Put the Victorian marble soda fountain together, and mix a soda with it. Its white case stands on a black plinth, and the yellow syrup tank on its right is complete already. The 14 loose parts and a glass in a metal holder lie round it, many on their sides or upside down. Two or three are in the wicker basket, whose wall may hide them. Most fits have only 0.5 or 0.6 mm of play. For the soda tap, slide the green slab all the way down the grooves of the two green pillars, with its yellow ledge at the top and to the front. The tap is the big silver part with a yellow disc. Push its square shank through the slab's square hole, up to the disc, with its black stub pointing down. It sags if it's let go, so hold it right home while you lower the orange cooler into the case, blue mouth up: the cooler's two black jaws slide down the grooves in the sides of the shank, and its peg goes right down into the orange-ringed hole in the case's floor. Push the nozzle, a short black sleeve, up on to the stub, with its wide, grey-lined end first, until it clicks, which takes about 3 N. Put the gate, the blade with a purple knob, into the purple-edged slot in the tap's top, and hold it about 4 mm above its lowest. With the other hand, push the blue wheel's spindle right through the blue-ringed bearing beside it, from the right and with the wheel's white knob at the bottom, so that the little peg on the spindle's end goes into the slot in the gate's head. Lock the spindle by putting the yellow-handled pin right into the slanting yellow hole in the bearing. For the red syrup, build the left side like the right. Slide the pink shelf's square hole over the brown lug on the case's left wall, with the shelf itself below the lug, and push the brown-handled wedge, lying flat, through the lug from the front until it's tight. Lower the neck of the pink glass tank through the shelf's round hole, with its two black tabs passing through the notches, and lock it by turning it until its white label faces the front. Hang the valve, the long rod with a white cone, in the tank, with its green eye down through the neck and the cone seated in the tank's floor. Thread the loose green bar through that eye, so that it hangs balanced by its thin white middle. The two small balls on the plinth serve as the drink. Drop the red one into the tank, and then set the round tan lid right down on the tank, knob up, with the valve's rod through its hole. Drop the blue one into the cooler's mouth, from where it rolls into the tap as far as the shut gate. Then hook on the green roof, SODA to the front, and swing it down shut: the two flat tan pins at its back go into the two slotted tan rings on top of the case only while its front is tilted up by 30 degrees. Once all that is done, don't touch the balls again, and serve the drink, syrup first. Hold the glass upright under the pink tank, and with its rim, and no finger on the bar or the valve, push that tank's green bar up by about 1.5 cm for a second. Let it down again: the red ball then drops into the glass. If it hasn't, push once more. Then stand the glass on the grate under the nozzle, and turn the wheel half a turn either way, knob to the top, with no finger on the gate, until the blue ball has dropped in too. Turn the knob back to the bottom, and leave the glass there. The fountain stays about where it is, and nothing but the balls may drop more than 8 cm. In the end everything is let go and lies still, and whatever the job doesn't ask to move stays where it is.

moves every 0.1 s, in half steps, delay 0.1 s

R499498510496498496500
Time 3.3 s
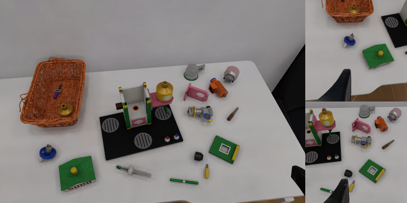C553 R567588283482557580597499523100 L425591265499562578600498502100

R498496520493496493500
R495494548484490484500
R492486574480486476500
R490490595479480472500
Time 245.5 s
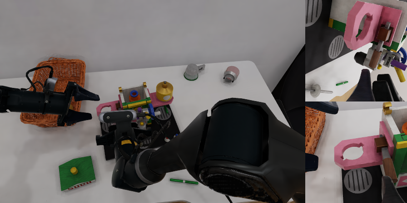C553 R477641337480549585598504521022 L456635345582552525543416534065

R532412580500508536500 L503408494523510514500
R548398595500508542507 L503416492521508514500
R558394598500506542506 L503436492515506512500
R574408598496502538513 L503472492505504507500
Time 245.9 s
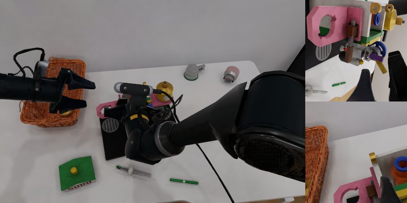C553 R483626350476544587596523515026 L456620345580553529549415521065

R585422595495500534510 L503494494
R599454595487498525517 L502506496
R607478591484498518513 L502506498
R614516588475500507517 L502506498
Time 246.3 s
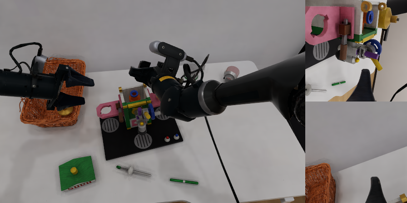C553 R498613367471541586590542510046 L456618344579554529550416519065

R616542584472500501511 L502506498
R614564580468502495514 L502504498
R614576580467506493509 L502504500
R615592576465508490508
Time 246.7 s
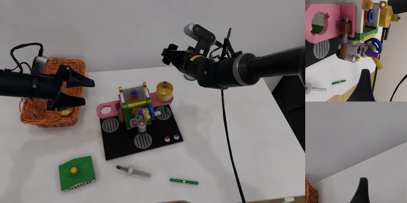C553 R518618381473552581589546501066 L456618344579554528550416519065

R615598572465510488500
R620600569467514489500
R622600565469516487500
R626600561471518489500
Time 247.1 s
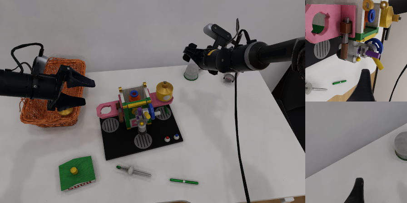C553 R537632393481567572590541486072 L456618344579554528551416519065

R629600558473520489500
R632598550473520489500
R636598546475522489500
R637596538477524492500
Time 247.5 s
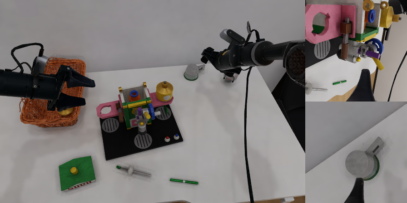C553 R558648403493577564590533470072 L456618344579554528551416519065

R635592532479526492500
R611576519483520492500
R583558511486516495500
R548534503490508495500
